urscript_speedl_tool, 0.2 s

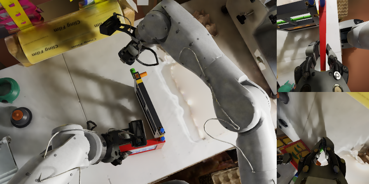R -51 930 408, -49 86 -12, 49 39 78, 0. L -35 912 114, 51 85 12, 21 1 -98, 19. Camera 1063, 0 95 30, 100 0 0

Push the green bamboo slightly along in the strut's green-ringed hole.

speedl(in_tool([-0.005, 0.006, 0.014, 0.00, 0.00, 0.00]), a=5) # right
rq_move(255) # right
speedl(in_tool([0.000, 0.000, 0.000, 0.00, 0.00, 0.00]), a=5) # left
rq_move(246) # left
